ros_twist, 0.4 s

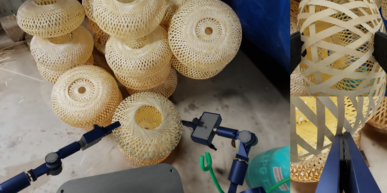R 400 -358 268, 48 57 -67, 73 -68 -6, 0. L 428 -10 288, 39 -87 -30, 0 -32 95, 72. Camera 160 -29 1270, 38 -14 -91, -17 -98 8

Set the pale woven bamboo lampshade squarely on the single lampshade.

right_twist: {linear: {x: 0.004, y: -0.014, z: -0.035}, angular: {x: 0.00, y: 0.00, z: 0.00}}
right_gripper: {position: 0.000}
left_twist: {linear: {x: 0.002, y: -0.012, z: -0.036}, angular: {x: 0.00, y: 0.00, z: 0.00}}
left_gripper: {position: 0.071}
